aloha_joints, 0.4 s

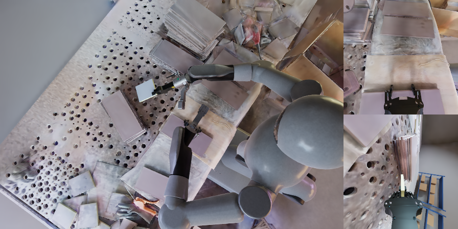R joints 46 22 -57 -63 -43 -16 18, 606 16 100, 57 68 -45, 31 33 89, 9. L joints -76 43 103 -107 -45 44 -28, 328 44 66, 0 -41 -91, -100 -1 1, 68. Camera 339 255 1281, 10 -16 -98, -84 -54 0
[-1.334, 0.753, 1.798, -1.871, -0.794, 0.759, -0.495, 0.98, 0.807, 0.379, -0.989, -1.103, -0.756, -0.287, 0.319, 0.14]

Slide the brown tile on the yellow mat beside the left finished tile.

[-1.363, 0.800, 1.815, -1.905, -0.854, 0.823, -0.429, 0.98, 0.823, 0.306, -0.986, -1.048, -0.772, -0.152, 0.364, 0.00]
